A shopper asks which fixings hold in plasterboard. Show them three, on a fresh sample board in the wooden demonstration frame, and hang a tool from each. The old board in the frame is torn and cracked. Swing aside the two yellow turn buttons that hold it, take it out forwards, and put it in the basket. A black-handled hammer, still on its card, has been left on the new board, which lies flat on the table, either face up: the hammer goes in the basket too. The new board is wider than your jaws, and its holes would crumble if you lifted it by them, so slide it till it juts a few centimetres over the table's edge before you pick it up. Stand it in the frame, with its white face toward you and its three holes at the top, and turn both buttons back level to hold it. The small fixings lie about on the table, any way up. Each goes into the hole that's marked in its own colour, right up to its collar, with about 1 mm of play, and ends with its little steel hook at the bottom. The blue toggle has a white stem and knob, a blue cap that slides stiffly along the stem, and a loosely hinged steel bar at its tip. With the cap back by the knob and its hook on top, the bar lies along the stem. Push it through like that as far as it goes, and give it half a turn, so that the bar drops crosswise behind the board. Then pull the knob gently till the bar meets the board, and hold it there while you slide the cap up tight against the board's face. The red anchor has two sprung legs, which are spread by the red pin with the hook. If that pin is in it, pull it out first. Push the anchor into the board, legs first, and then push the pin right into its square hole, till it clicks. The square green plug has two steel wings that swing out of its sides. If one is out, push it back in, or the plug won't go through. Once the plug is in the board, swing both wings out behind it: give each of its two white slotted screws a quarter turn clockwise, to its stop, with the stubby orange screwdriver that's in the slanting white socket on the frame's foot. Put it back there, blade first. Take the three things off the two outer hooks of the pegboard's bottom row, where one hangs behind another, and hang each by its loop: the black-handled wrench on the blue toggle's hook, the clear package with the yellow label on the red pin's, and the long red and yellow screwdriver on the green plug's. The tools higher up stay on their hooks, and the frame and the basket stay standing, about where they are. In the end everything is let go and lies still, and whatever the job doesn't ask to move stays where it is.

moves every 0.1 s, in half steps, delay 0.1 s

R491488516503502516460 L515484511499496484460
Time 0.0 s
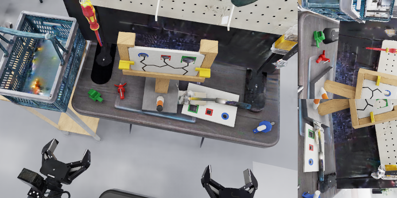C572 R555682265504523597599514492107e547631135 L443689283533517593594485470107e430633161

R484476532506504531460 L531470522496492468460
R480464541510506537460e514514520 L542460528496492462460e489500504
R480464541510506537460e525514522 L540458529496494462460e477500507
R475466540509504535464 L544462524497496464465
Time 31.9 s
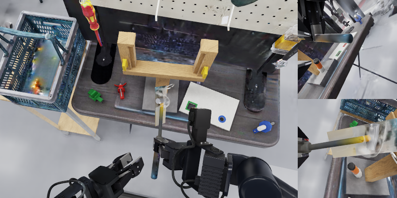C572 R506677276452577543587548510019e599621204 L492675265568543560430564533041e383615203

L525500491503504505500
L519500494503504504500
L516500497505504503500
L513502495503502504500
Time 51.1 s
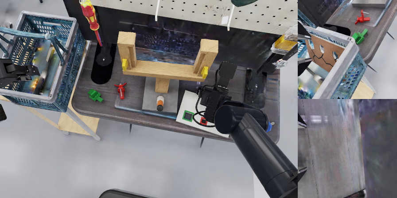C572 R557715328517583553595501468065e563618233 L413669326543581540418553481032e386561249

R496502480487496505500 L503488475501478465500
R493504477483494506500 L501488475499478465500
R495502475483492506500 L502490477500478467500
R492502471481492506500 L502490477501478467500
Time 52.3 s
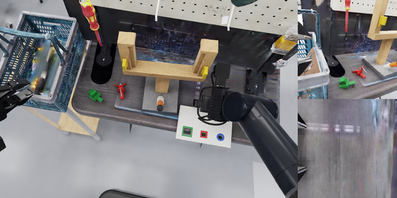C572 R552715316505595531598500483065e566614236 L415661313563539568489590458032e371579220

R504504497 L503492473499478465500e494546440
R504504497 L504484481501478465500
R502502498 L504484481501478467500
L505490474501478465500
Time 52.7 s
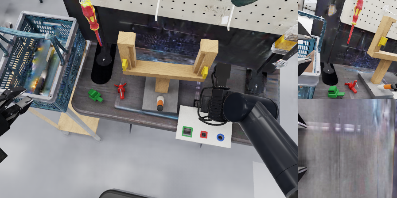C572 R553716316505595531598500482065e566614236 L415659308559524577517589459032e370585210

L505496483500488480500
L503496487499490484500
L502490487500488480500
L502496481500488480500
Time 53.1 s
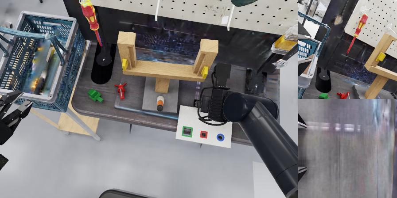C572 R553716316505595531598500482065e566614236 L415657304554515583536585462032e370589204

L502500489500492488500
L504498491500492488500
L504492491501490484500
L503494487500488482500
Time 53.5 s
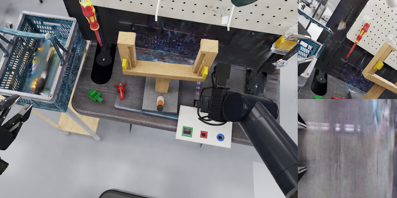C572 R553716316505595531598500482065e566614236 L415657302549509587547581465032e371592200

L504494489501490484500
L503498493500496492500
Re503492505
Re503492505
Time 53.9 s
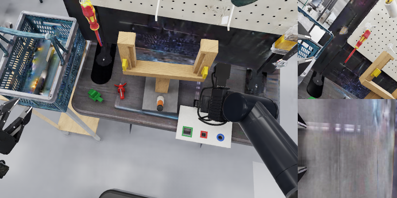C572 R552716316505595531598501482065e567614236 L416656300545505589555577467032e372594197

R510500500
R506498501
R507500503
R504500501
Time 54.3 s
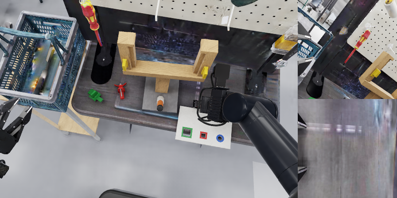C572 R552716315505595531598500483065e567613236 L416656300545505589555577467032e372594197

hold
hold
R504500501
R504500501
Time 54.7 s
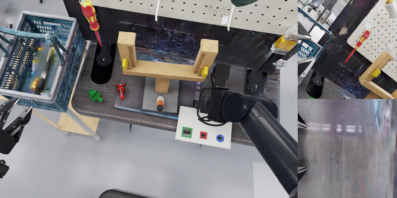C572 R552716315505595531598501483065e569613236 L416656300545505589556576467032e372595197

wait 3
R505472497 L531496500498494488500
R509446492502502502500 L559494500495490476500
R503446495 L563492497496492478500
R502468469506502507487 L553492501496492480500
R509480445508506509487 L555492501496492478500
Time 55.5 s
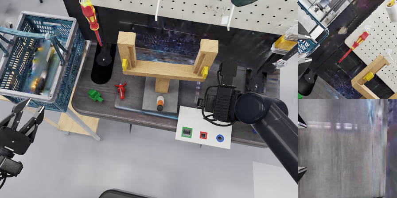C572 R554707313505594532598501481063e580613231 L425655300540503592567568469032e373599195

R520488429506508509491 L559492500496492478500
R505490452504504507500 L541492500499496486500
R505490454505504505500 L541490500499494486500
R511484445507506507500 L549492502496492480500
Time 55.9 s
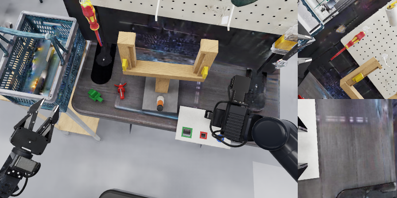C572 R558704302503593536597506476052e594617218 L435655300536501593576558470032e377605193

R518488429507506507500 L559490500495492476500
R509490453505504505500 L539492502497494486500e525536483
R507492452508506509500 L541492502499494484500e529538482
R511484445513512512500e535506420 L551492502496492480500
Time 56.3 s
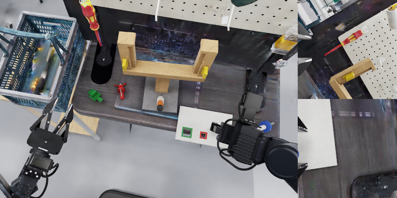C572 R561702291500591541595512472052e603617205 L444654300531500595584547473032e382612190

R516490427512512510500e536502407 L561490500495490476500
R503492436515514513500 L567488501495490475500
R500496441518518517500 L572490502494490473500
R496498452513514514500 L560488502498492478500
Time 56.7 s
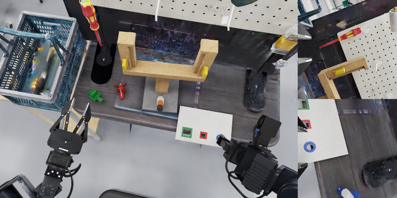C572 R563699279498586552590524464052e610617189 L456653300524499597592532477032e390622187

R495500456513512514500 L560490502496490478500
R495496464519516514500 L566492501495488475500
R497502464513514512500 L561490500495492476500
R491502467513514514500 L559492500496492478500
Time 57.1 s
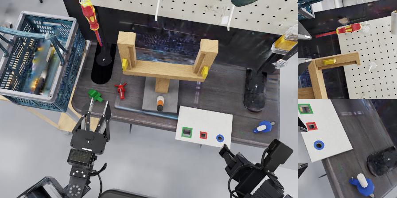C572 R563699271496579562583537458052e612616177 L469652300517499599597516483032e402631186

R492498473517518515500 L566490501495490475500e579542488
R492504469513514514500 L559494500496492478500e573534489
R488504470515516515500 L529498500498494490500
R486500470522522518500 L507500503
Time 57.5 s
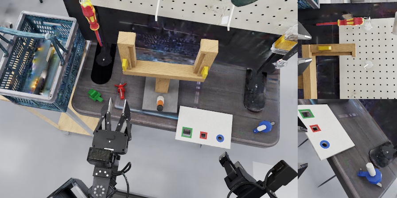C572 R562699266496570571573550454052e610618169 L480651299512500599599501488032e414638184

R482508463522522520500
R484510462520522520500
R487508466520524520500
R485506468522524520500
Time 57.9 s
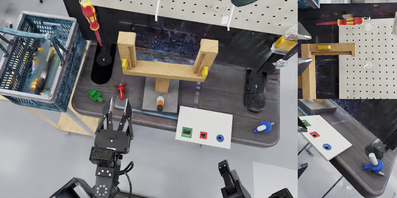C572 R559698260500556583557568454052e603623160 L480651300511500599599501489032e415638185

R484510471522524520500
R484512473522524520500
R483510479522524520500
R482510483520524520500
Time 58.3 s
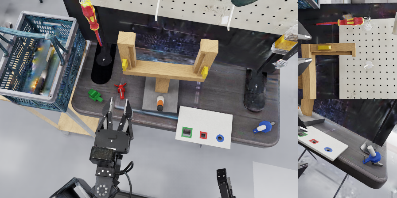C572 R556699255507540591538583460052e590630153 L480651300511500599599501489032e415638185

R480512492522524520500
R477514498522524520500e409530484
R471518516522524520500e400532500
R467522529522526520500
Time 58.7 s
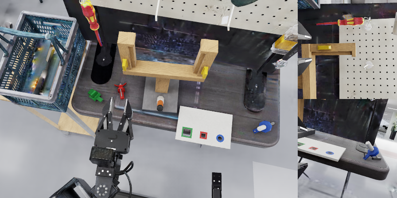C572 R551701254518526595519594471052e574636150 L480651300511500599599501489032e415638185

R466522546517520515500
R467520558512514510500
R472518561512510508500
R478512543507506507500
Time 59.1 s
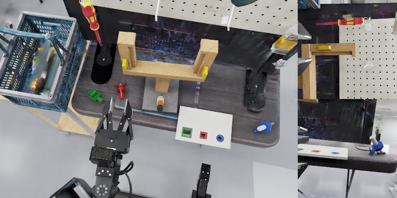C572 R543706263528517595506598481052e556641158 L480651300511500599599501489032e415638185

R485510536505506505500
R484510534505506505500e482508553
R483506536505506505500e489506555
R482500532506502501500
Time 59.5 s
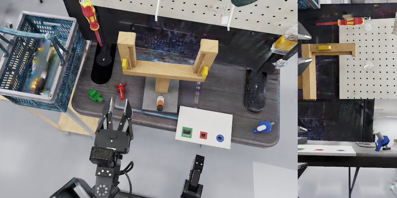C572 R541709269532515594500599484052e550643166 L480651300511500599599501489032e415638185

R483500526
R487504519502502502500
R493502516505502503500
R493502516e502502532
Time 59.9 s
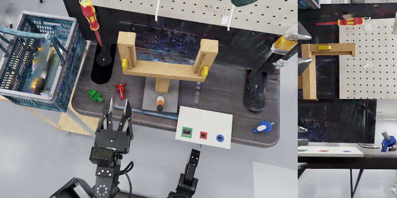C572 R537709274533512594499599487052e547644173 L480651300511500599599501489032e415638185

R493502516502502502500e505500536
R488496521
R491498514502500500500
R495498507
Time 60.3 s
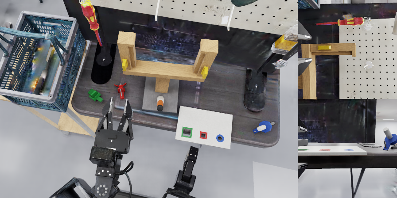C572 R536710276534512593498599488052e547644178 L480651300511500599599501489032e415638185

R497496505
R498498502
R498498502
R498498502
R498498502
R498498502
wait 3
R504500518
R510502531
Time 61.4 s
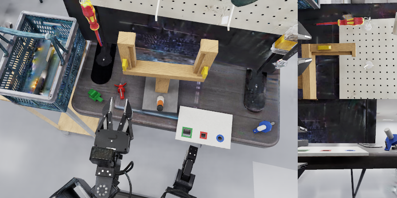C572 R536710277534512593498599488052e547644179 L480651300511500599599501489032e415638185

R511498534502500502500
R508498527
R506500521
R503500514
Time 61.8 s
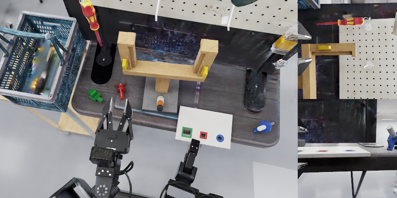C572 R538711282534511593497599489052e548643184 L480651300511500599599501489032e415638185

R502500512
R503500514
R505500515e511498524
R503500516e509496525
